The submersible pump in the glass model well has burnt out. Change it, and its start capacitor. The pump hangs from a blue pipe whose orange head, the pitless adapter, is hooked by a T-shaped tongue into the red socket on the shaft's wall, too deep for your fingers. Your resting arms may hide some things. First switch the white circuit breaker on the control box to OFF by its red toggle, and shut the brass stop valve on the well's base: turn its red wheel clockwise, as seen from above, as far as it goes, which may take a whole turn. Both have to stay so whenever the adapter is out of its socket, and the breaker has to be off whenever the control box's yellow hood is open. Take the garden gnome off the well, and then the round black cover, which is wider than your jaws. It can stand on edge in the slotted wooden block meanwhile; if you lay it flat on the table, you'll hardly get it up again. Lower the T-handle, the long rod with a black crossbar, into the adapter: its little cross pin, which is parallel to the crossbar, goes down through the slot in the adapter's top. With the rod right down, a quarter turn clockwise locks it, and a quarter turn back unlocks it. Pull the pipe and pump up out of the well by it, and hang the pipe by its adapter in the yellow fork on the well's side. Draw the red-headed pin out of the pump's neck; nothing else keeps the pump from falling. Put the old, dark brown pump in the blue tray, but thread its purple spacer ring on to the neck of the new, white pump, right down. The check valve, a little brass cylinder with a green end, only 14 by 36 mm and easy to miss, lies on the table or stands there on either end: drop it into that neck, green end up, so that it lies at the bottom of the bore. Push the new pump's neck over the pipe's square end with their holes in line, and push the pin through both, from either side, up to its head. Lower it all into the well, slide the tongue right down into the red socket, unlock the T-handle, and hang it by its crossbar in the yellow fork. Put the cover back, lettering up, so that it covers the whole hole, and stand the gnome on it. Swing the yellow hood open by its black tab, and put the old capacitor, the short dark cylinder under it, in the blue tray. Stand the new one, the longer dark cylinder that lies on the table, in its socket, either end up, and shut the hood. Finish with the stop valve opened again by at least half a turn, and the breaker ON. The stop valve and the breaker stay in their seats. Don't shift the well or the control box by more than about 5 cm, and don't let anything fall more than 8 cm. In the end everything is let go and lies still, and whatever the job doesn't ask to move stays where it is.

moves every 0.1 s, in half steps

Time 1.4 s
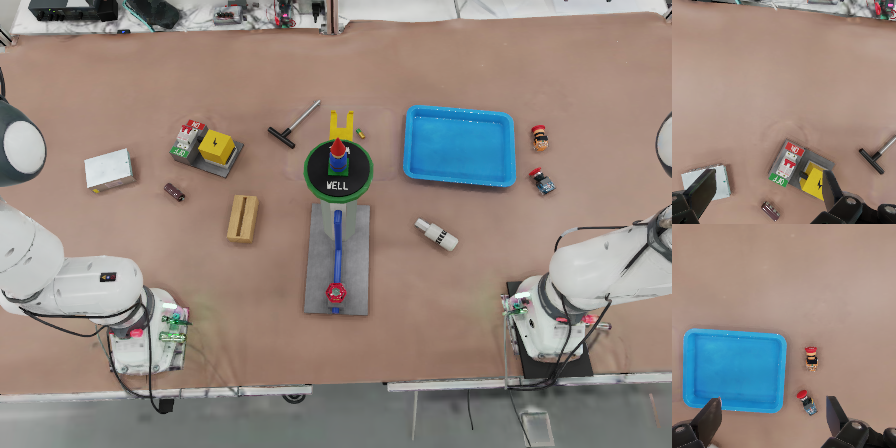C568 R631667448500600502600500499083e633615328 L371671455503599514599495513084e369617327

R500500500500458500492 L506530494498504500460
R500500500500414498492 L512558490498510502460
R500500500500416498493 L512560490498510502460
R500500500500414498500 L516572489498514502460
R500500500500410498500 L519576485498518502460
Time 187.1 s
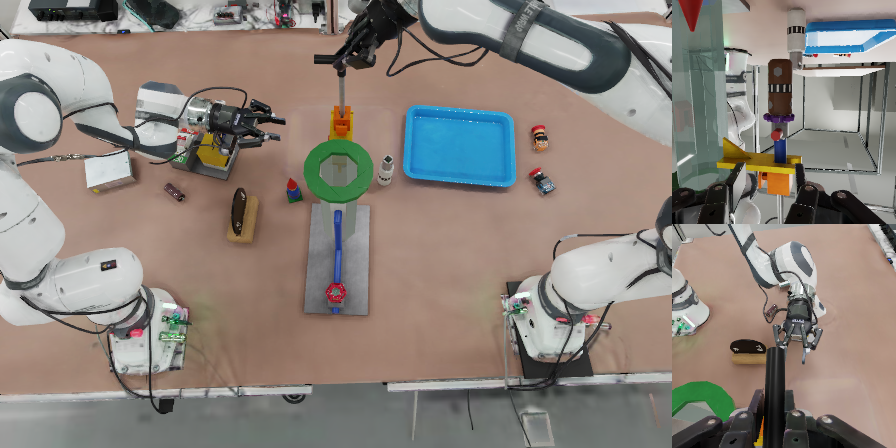C568 R498657397440580501504502600017e621613310 L463720405598500479521500598040e365629347

R498510498
R498510498
R498510498
R498510498
R498510498
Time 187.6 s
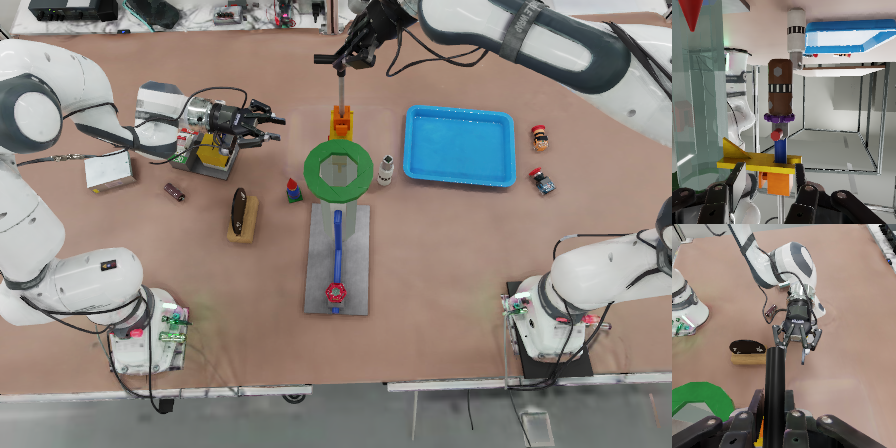C568 R498657397439579501504501600017e621613309 L463720405598500479521500598040e365629347

R500510498
R502510498
R502510500
R502510502
R502510502
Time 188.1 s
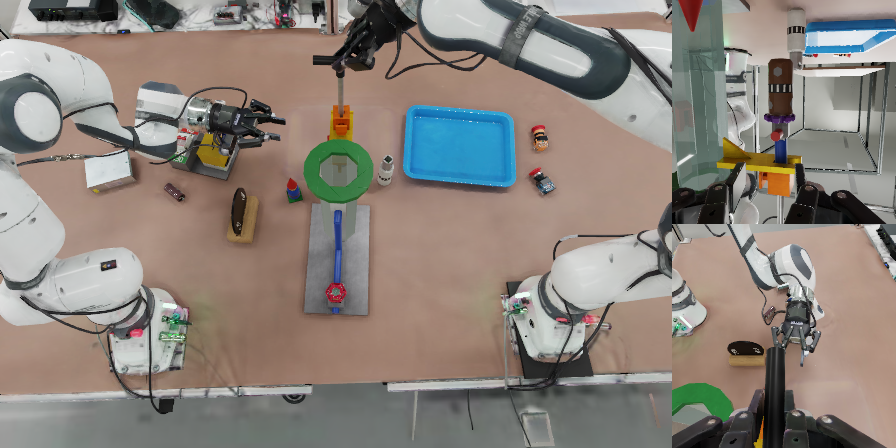C568 R497657397439579503504500600017e621613308 L463720405598500479521500598040e365629347

R502510502
R502510502500498500540
R502510502500498500540
R504510502500498500540
R504512502498498500540
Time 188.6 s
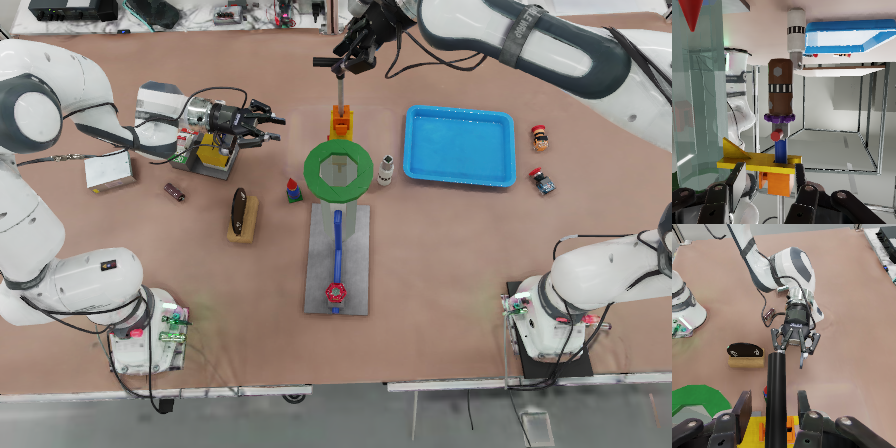C568 R497656397438578503504499600045e621613308 L463720405598500479521500598040e365629347

R506514500498500498531
R506514502498500498518
R506514502498500498506
R508516500
R508516500
R508516500
R508516500
R508516500
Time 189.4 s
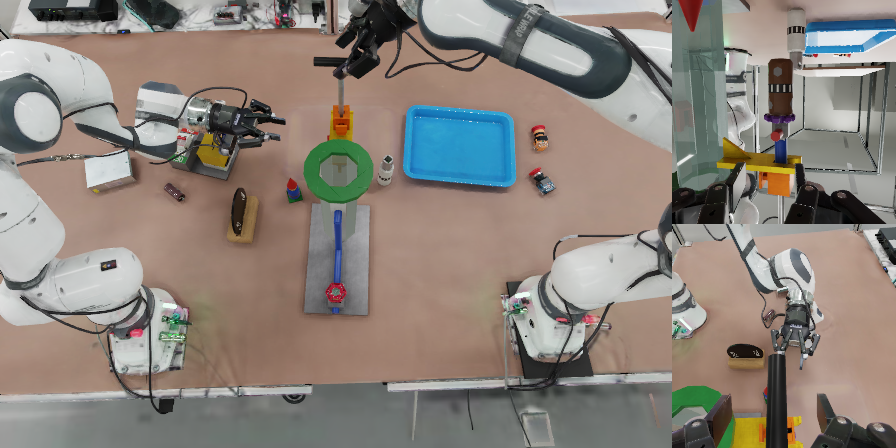C568 R497656397438578503504499600070e621613308 L463720405598500479521500598040e365629347

R506514500
R504510500
R520482499
R538456497
R542448496
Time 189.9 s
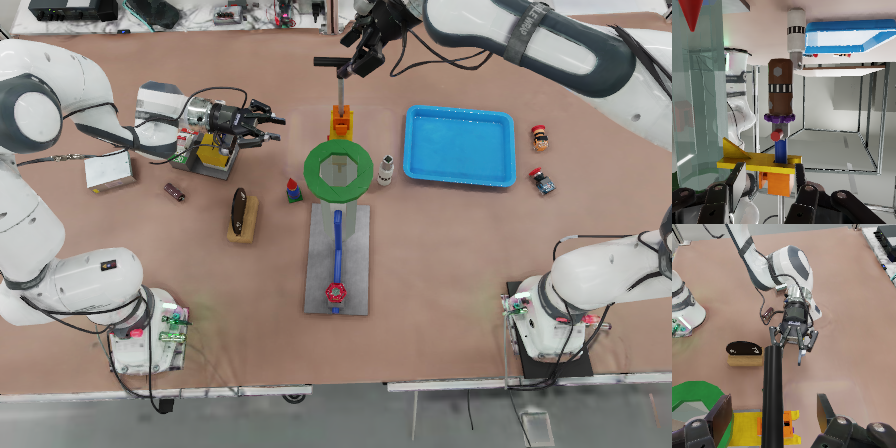C568 R500655398438578503505499600070e622613307 L463720405598500479521500598040e365629347

R560450496498494500500
R572458499496488502500
R582468505496486504500
R586496513494482506500
R587524517494480508500
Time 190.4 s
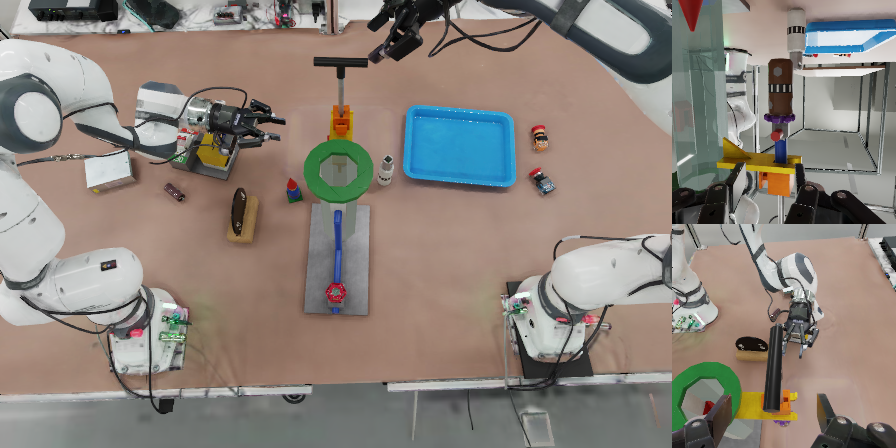C568 R514647399435576498497500600070e625612302 L463720405598500479521500598040e365629347

R585546519494478508500
R564544512494482504500
R542558512494482506500 L512500496500498500500
R522570511494480506500 L524500493500494500500
R515588515494476508500 L536500487500490500500
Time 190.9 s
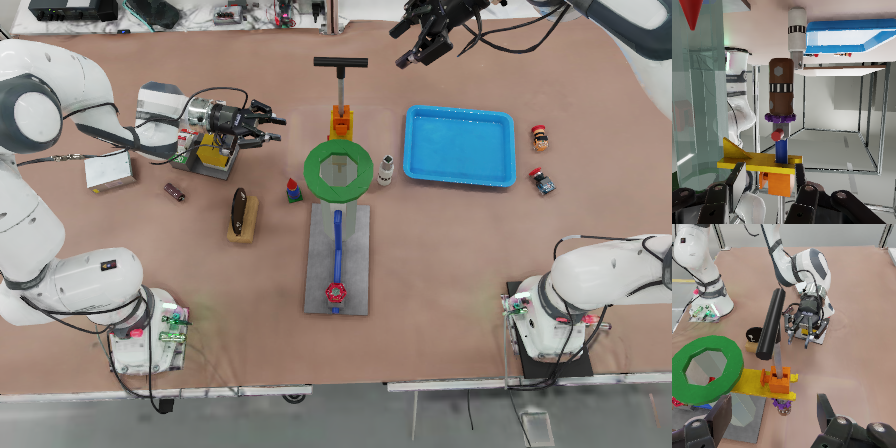C568 R524656402431572490486501599070e627612303 L464720404598499480520501598040e365629347

R507574514492480506500 L534500489500490500500
R497578520492480506500 L538500487502488502500
R487582522490478508500 L540500487504486502500
R481592523490476510500 L544500488506484502500
R483576521490480508500 L536500487506488502500
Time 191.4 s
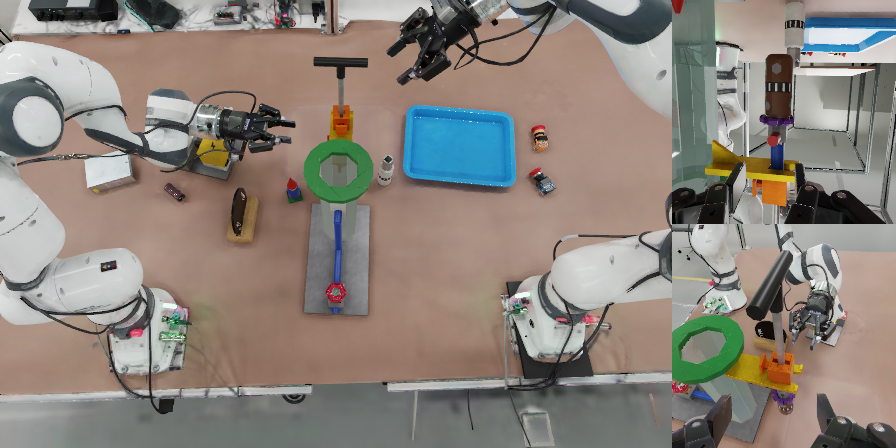C568 R525671404429568480474501597070e626612311 L470720402599499485515503599040e367628346

R483580523490480508500 L536500487506488502500
R481582523492478508500 L538500489506486500500
R479588523492476510500 L542500488506484500500
R481570519492480508500 L534500487506488502500
R479574521490480508500 L536500487508488502500
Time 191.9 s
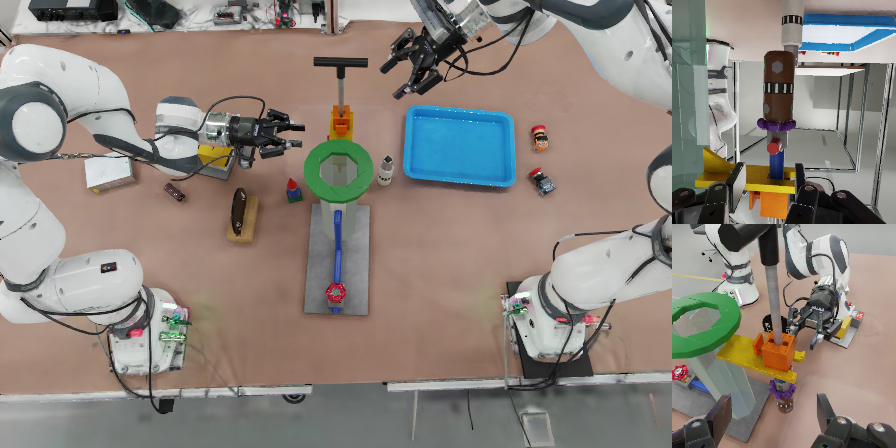C568 R524686407429564472464502593070e624614322 L476720400600499491509504600040e370626344

R477576525490478510500 L536498489508486502500
R475582529490476512500 L542498490508484502500
R477564527490480510500 L534500487506488502500
R475568531490478510500 L522500491506492502500
R473572531490478512500 L512498496506494502500
